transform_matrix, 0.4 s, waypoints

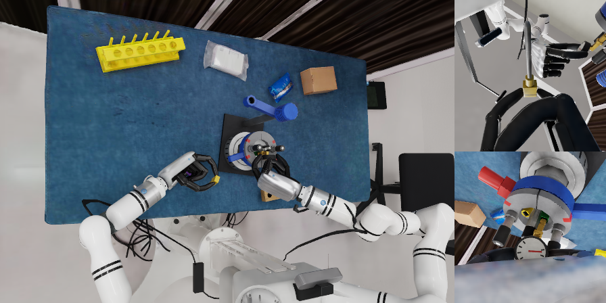R 383 29 207, 65 -24 -72, -1 95 -32, 37, tips -12 95 122, -29 125 147, -26 72 85, -38 80 64, -56 81 57. L 323 193 206, -23 -81 55, 85 -44 -29, 16, tips 21 98 108, 47 118 135, 41 79 83, 54 82 67, 68 86 54. Camera 345 507 967, 6 -42 -91, -1 -91 42
right matrix: -0.757 -0.015 0.653 0.383 -0.222 0.946 -0.236 0.029 -0.614 -0.323 -0.720 0.207; gripper: 0.037; thumb: -0.012 0.095 0.122; index: -0.029 0.125 0.147; middle: -0.026 0.072 0.085; ring: -0.038 0.080 0.064; little: -0.056 0.081 0.057
left matrix: -0.474 0.850 -0.227 0.323 -0.399 -0.438 -0.806 0.193 -0.785 -0.292 0.547 0.206; gripper: 0.016; thumb: 0.021 0.098 0.108; index: 0.047 0.118 0.135; middle: 0.041 0.079 0.083; ring: 0.054 0.082 0.067; little: 0.068 0.086 0.054

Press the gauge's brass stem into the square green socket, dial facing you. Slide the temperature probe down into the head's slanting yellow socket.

right matrix: -0.757 -0.015 0.653 0.384 -0.222 0.946 -0.236 0.030 -0.614 -0.324 -0.719 0.205; gripper: 0.000
left matrix: -0.476 0.850 -0.226 0.323 -0.391 -0.434 -0.811 0.193 -0.788 -0.298 0.539 0.205; gripper: 0.000; thumb: 0.022 0.098 0.108
